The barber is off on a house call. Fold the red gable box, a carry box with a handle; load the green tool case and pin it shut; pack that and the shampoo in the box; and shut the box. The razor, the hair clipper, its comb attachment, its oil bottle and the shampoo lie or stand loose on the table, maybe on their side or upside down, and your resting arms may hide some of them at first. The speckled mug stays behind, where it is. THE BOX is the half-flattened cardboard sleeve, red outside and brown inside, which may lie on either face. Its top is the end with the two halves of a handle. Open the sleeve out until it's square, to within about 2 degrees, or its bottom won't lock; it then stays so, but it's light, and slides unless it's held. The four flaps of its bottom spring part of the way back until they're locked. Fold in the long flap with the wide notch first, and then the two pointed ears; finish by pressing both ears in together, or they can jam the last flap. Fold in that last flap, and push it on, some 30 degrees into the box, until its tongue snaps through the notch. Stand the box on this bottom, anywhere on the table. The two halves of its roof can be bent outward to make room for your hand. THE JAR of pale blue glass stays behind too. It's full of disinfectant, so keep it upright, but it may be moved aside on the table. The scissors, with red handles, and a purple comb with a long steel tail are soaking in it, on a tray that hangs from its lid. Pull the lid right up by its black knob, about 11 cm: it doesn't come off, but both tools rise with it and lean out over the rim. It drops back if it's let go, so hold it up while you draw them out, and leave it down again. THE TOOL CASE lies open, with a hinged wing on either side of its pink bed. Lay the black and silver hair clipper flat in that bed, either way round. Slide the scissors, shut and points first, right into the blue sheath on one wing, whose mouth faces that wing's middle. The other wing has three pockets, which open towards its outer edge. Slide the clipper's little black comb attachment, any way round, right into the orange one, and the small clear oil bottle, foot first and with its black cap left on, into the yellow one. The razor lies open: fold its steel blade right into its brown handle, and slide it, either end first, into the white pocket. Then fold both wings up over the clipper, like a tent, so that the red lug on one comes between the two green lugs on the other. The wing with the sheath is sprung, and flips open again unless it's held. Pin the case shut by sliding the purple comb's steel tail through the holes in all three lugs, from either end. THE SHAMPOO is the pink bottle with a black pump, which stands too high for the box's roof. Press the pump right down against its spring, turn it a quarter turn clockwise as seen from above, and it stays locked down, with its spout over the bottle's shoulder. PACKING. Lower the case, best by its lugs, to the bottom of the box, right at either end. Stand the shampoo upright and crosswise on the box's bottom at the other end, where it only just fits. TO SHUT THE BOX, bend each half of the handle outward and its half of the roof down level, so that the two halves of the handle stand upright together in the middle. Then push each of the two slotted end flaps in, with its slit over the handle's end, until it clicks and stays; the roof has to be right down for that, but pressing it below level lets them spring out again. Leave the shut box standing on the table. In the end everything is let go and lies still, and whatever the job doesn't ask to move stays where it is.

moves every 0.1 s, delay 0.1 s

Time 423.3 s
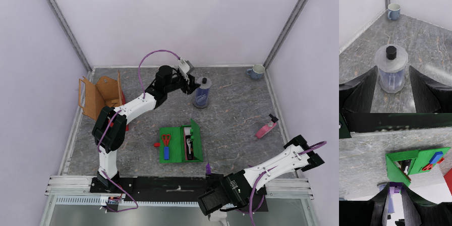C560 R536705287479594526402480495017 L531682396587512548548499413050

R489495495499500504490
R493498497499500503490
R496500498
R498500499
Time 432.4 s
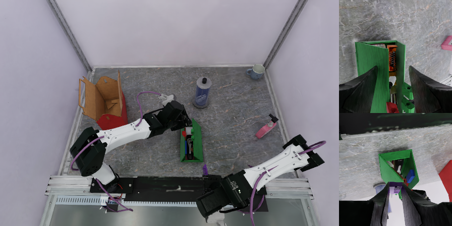C560 R533704286475594525403476495017 L518709354544569557584445500050

L513505501498497515500
L508505502496498519500
R494502503501500500500 L503504502493499524500
R489504506502501500500 L499505501492499527500
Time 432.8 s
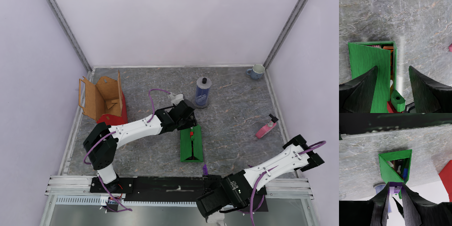C560 R533704286475594525403476495017 L524711355536576555590456502050

R483505509 L495508498491501529500
R478506509503501501500 L492510495490502531500
R481503506 L488510492493502525500
R481502505502499502500 L487510491494502524500
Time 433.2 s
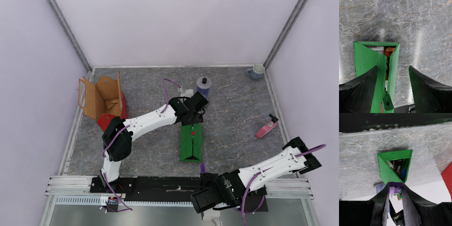C560 R530706288478594527402478497017 L527711358519586548597476504050

R482501506502499503500 L485510490494502522500
R482501508503500502500 L488507492494502522500
R484500505502500503500 L488506492496502518500
R485499504503500503500 L484504492498502515495
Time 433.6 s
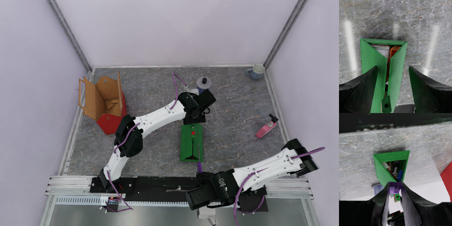C560 R527708290479594528402479497017 L526713357509590543599489504050

R485498505503500503500 L483504492499501513495
R485498506503500503500 L484503492500501512490
R484498507503501503500 L486502494500501511490
R484497507503500504500 L487502494500501511490
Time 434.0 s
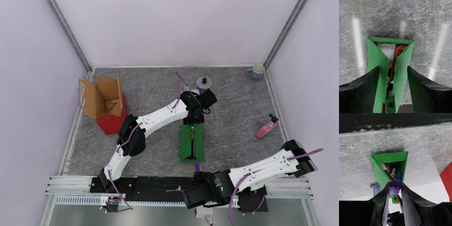C560 R525709291479594529402479497017 L524714357504591541600494504039

R486496505503500504500 L490502494500502509490
R488495504502500504500 L491501494500502508490
R490495503502500503500 L490501494500502508490
R491495503502500503500 L489502494500501509490
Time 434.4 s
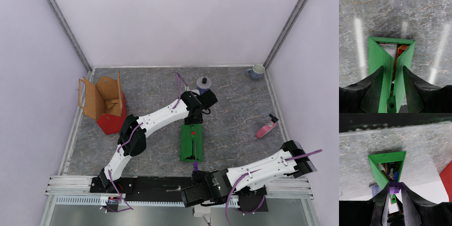C560 R523709291479593529402479497017 L524714357503591542600495504030

R491495503502500503500 L489502494500501509495
R491494502502500503500 L489502495500501508495
R492494502502500503500 L489502495500501507495
R494494501501500503500 L490502495499501506505
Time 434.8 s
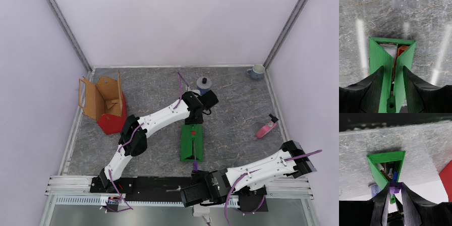C560 R523709292478593530402479496017 L524714357501590543600497503030

R495495500 L491502496498501505500
R497496500 L492502496498501504500
R498498500 L493503496498500503500
L496503497
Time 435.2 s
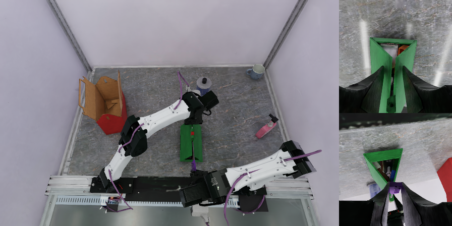C560 R521708292476592531403477496017 L523714356499590543600500503028

L496503497
L496503497
L496503497
L496503497
L496503497
L496503497
L496503497
R500500502 L496502497
R499500503500502500500 L496503497
R498501505 L496502497
R498501505 L496502497
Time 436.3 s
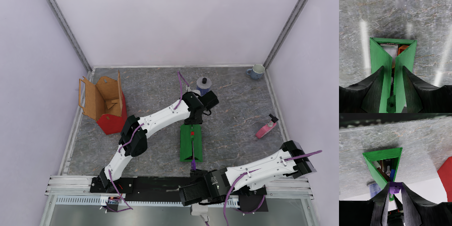C560 R521708293476592531403476497017 L523714356499590543600500503028

R497502505500502500500 L496503497
R497502505 L496503497
R496503505500502499500 L496503497
R496503505 L496503497
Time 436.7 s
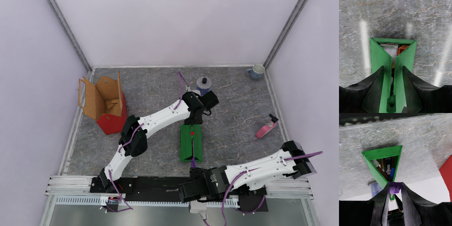C560 R521707295476592532403475499017 L523714356499590543600500503028

R497504503 L496503497
R498504503 L496503497
R498504503 L497503497
R499504503 L496503497
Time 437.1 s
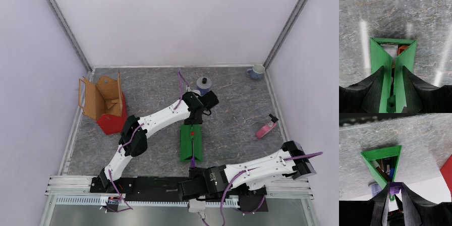C560 R520708295476592531403475500017 L523714356499590543600500503028

R499503503 L496503497
R499503503 L496503497
R499502503 L497502497
R500500502 L496502497
R500499502 L497503497
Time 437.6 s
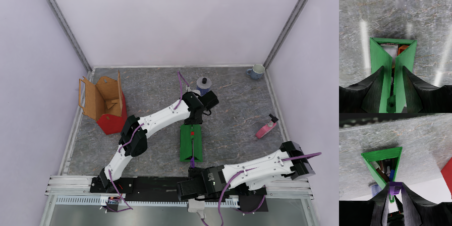C560 R520709295478593530403476501017 L523714356499590543600500503028

R500499502 L497502497
R500499501 L497502497
R500500499 L497503497
R500500498 L496503497
R500500496 L497503497
R501498497499500500500 L497502497
R501497497496499501500 L496503497
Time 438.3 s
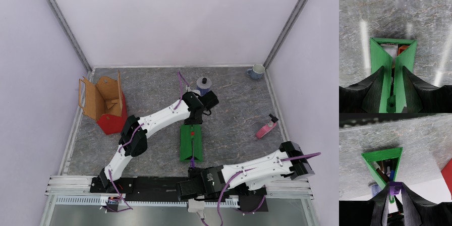C560 R520709295478593531403477500017 L523714356499590543600500503028

R501497498496500501500 L497503497
R501497496496499501500 L497503497
R501496496497499501500 L497502497
R501496496497499501500 L497503497
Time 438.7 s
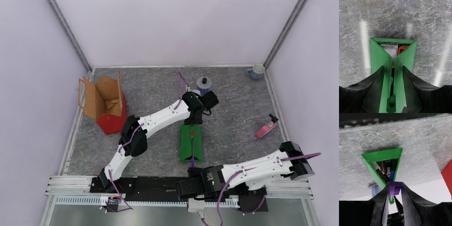C560 R520709295478593530403477500017 L523714356499590543600500503028

R501496496497499501500 L496502497
R501496496497499501500 L497503497
R501497496 L497503497
R502498497 L496503497
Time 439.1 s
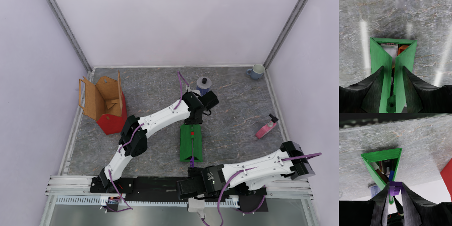C560 R519708295477593529403476499017 L523714356499590543600500503028

R503500497 L497503497
R503502497 L497502497
R503503497 L497502497
R502503497 L496503497
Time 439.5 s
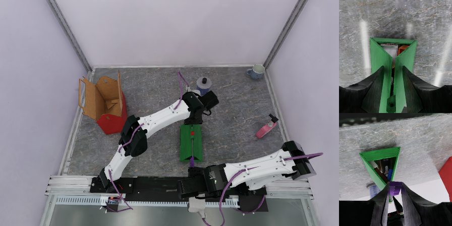C560 R520707295477593528403476499017 L523714356499590543600500503028

R501502497 L496503497
R500502498 L497503497
L497502497
L497503497
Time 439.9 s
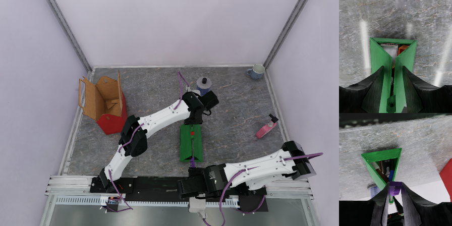C560 R520708294477593527403476499017 L523714356499590543600500503028

L497503497
L496503497
R500502500 L496503497
R500504500 L497503497
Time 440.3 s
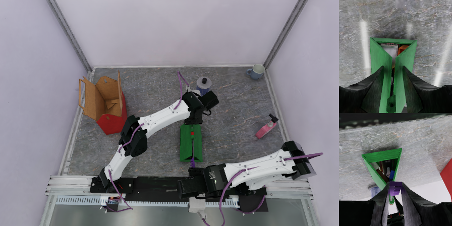C560 R520708294477593527403476500017 L523714356499590543600500503028

R500504500 L496503497
R500504500 L496503497
R500504500 L496503497
R500504501 L496503497
R500504501 L497503497
R500504501 L497502497
R500504500 L496503497
R500504500 L497502497
R501503500 L497503497
R501502501 L497503497
L496503497
